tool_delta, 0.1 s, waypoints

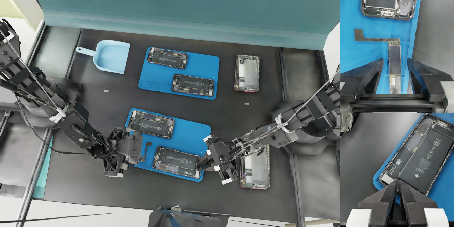R 115 749 128, -69 68 -26, -34 1 94, 0. L -112 752 160, 45 89 -3, -10 1 -100, 35. Camera 778, 2 92 39, 100 -2 0

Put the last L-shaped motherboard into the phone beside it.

R491500504501500499500 L494499509501499501501
